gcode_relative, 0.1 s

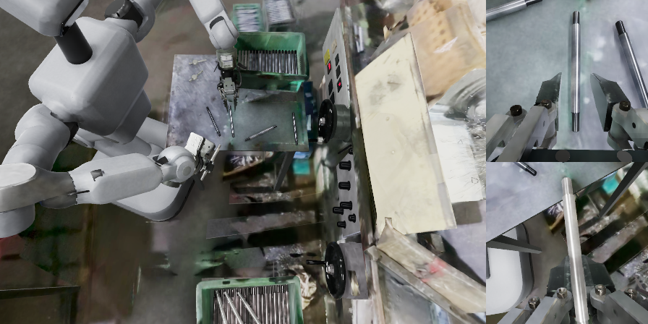R 392 -63 128, 4 40 -91, 100 -5 2, 12. L 363 201 70, 24 -45 -86, -88 -47 -1, 27. Camera 639 -365 1113, -13 33 -94, 93 37 0

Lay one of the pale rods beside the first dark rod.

T1 G91 G1 X-17.4 Y16.8 Z-4.4 A-0.1 B0.2 C6.7 S0.0
T2 G91 G1 X-0.3 Y-0.5 Z-0.6 A0.0 B0.0 C0.0 S28.0
